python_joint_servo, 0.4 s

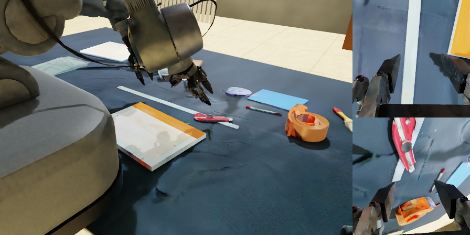R joints -55 65 -17 93 -96 -30 -70, 438 -199 103, 52 -31 -79, 82 44 37, 56. L joints 39 -56 18 -79 12 28 55, 434 104 87, 8 -38 -92, -99 -15 -3, 56. Camera -323 -691 527, 67 56 -49, 65 -76 0
right.servo_j([-0.967, 1.140, -0.303, 1.620, -1.670, -0.524, -1.215])
right.gripper.move(0.056)
left.servo_j([0.679, -0.981, 0.322, -1.372, 0.211, 0.483, 0.965])
left.gripper.move(0.056)

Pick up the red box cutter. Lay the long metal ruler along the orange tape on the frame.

right.servo_j([-0.790, 1.314, -0.435, 1.290, -1.862, -0.259, -1.410])
right.gripper.move(0.054)
left.servo_j([0.579, -1.054, 0.402, -1.213, 0.253, 0.406, 1.016])
left.gripper.move(0.055)
